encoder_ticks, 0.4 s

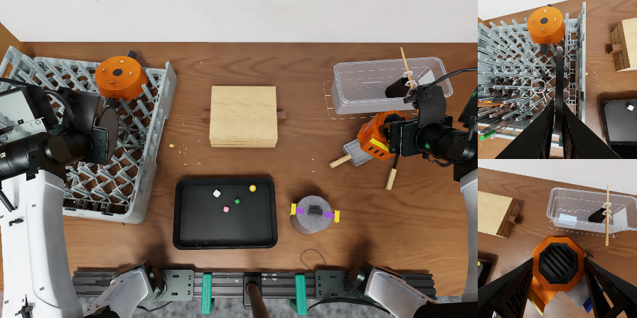R joints -19 77 67 -45 -21 -27, 344 -315 214, 62 15 -77, 23 -97 0, 68. L joints 20 74 72 -56 7 27, 308 346 226, 52 7 -85, -9 -99 -14, 7. Camera 64 35 789, 33 1 -94, 1 -100 0
1832,2927,2811,1535,1811,1742,68,2275,2894,2864,1407,2131,2350,7

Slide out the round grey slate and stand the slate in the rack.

1832,2927,2811,1535,1811,1742,27,2282,2867,2698,1540,2135,2367,0
